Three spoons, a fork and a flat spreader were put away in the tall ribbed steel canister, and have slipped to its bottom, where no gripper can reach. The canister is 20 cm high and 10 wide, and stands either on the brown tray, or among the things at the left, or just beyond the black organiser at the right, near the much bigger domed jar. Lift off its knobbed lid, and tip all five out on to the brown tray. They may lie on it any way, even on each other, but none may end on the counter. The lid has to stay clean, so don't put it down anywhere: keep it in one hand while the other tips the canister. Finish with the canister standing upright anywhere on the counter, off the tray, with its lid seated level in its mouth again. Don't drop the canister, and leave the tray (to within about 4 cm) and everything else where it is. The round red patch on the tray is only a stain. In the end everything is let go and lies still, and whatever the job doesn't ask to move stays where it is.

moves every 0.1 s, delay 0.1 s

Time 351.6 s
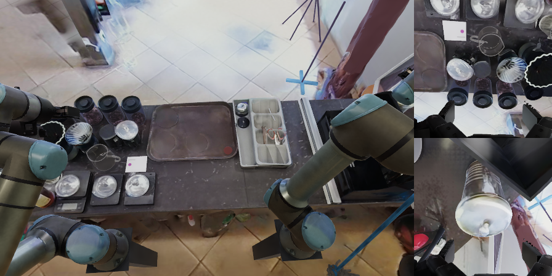C560 R727693422546582535439500579087 L384663364497589546400500493087

hold
hold
hold
R503503501500500500490
R505508502500500500490
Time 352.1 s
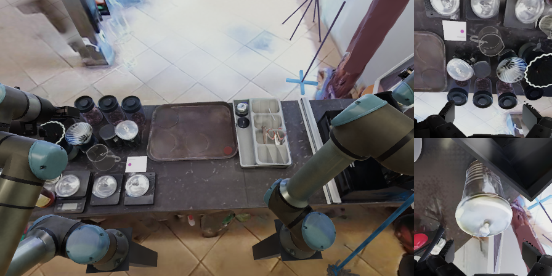C560 R727693422546582535439500579087 L384663364497589546400500493087

R507512503500500500479
R507513503500500500489
R506514503499500501479
R506514503499500501490
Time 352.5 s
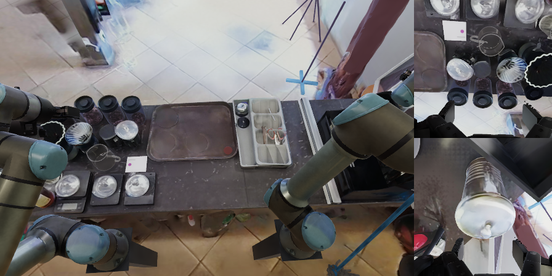C560 R729697423546582535439500579067 L384663364497589546400500493087

R506513504500500500482
R507513504500500500492
R506513504500500500487
R506513504500500500494
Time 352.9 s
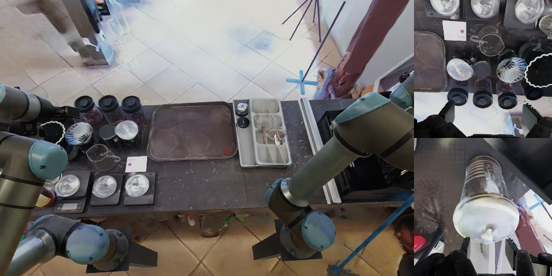C560 R731701424545582535439500579049 L384663364497589546400500493087

R505512504500500500489
R505513503500500500494
R504511503499500501494
R504507502
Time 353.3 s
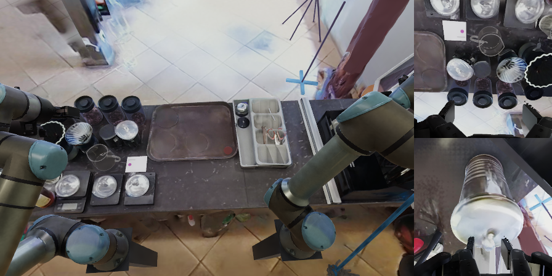C560 R733705425546582535439500579038 L384663364497589546400500493087

R502506502
R501504501
R501502501500500500463
R501501501500500500463
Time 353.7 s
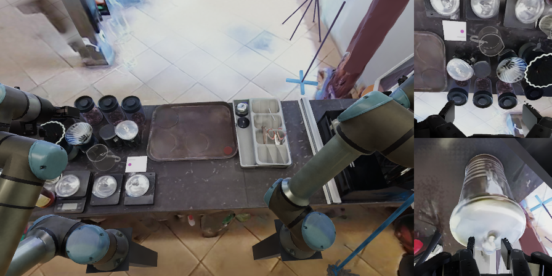C560 R734706426545582535439500579037 L384663364497589546400500493087

R500501501500500500464
R500501500500500500480
R500501500500500500482
R500501500500500500482
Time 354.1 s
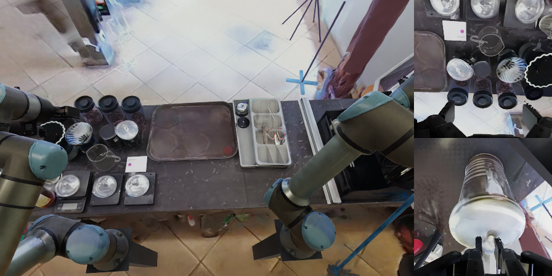C560 R734706426545582535439500579019 L384663364497589546400500493087

R500493500500500500482
R500485500
R500470500
R500457500
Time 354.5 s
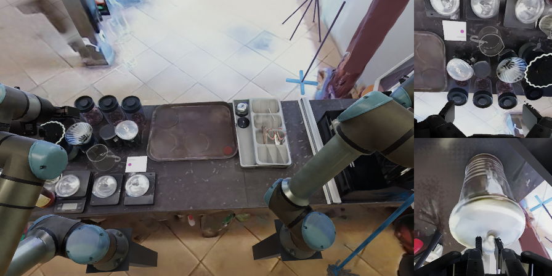C560 R734704426545582534439500579019 L384663364497589546400500493087

R500446500
R500441500
R500444500
R499450500
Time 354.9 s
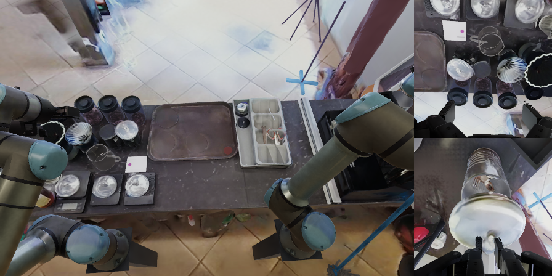C560 R734686426545582534439500579019 L384663364497589546400500493087

R499464500
R499472500
R499485500
R499491500
